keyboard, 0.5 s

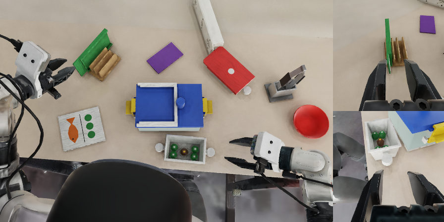R 152 632 103, -80 55 23, 28 2 96, 35. L -230 569 290, 49 53 69, 78 8 -62, 23. Camera 682, 0 95 30, 100 0 0

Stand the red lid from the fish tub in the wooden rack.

R> d29 r8 w23 i1 e17 j2 L> d35 r50 s9 i14 e10 j3
